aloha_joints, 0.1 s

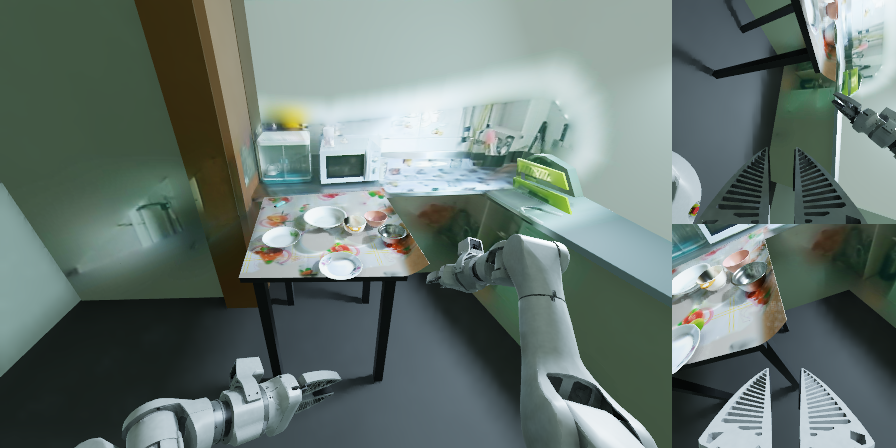R joints -26 -3 14 -91 7 -78 7, 703 -285 69, 64 13 -75, -12 -96 -26, 38. L joints 76 -2 -21 -119 -103 75 38, 383 45 63, 50 -70 -51, 26 -44 86, 31. Base. Camera 48 25 674, 86 1 -51, 1 -100 -1
[1.326, -0.043, -0.358, -2.083, -1.802, 1.301, 0.659, 0.26, -0.451, -0.054, 0.252, -1.592, 0.127, -1.362, 0.122, 0.32, 0.000, 0.000, 0.000]

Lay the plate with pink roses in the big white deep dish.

[1.344, -0.039, -0.350, -2.080, -1.858, 1.279, 0.679, 0.24, -0.353, -0.070, 0.269, -1.503, 0.133, -1.361, 0.130, 0.25, 0.000, 0.000, 0.000]
